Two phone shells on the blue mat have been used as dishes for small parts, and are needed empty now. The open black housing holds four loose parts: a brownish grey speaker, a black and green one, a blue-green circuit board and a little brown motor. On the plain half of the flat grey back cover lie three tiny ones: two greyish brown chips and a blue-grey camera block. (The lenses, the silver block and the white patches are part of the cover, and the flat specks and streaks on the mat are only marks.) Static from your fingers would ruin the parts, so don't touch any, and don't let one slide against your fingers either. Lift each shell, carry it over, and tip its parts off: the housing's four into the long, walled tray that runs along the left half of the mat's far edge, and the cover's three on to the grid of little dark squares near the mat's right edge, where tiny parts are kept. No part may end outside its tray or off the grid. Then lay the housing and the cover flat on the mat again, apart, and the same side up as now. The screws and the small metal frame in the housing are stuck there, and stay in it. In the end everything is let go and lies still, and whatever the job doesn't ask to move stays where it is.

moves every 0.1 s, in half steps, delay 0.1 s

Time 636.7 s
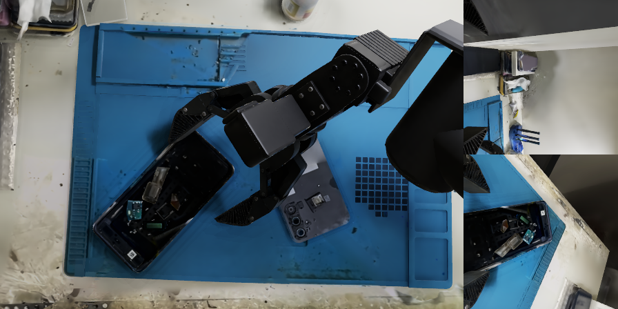C583 R498677258435566463450500587094e584597219 L443624239511527596599497489108e434571100

R516498485493510509500
R513498490495510507500
R513498490495508507500
R511498490497508509500
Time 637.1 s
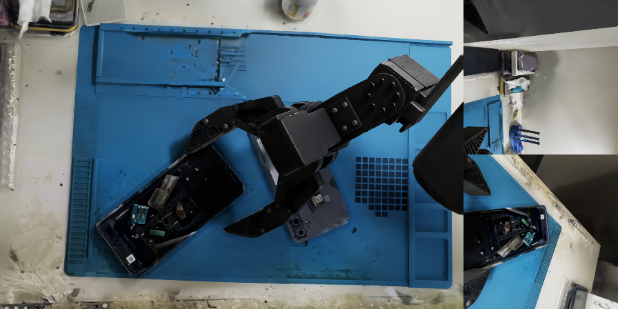C583 R500676256430561464454500589092e588598215 L443624239511527596599497489108e434571100

R509500493497508507500
R509500493497506505500
R505496495497504507500
R504498497
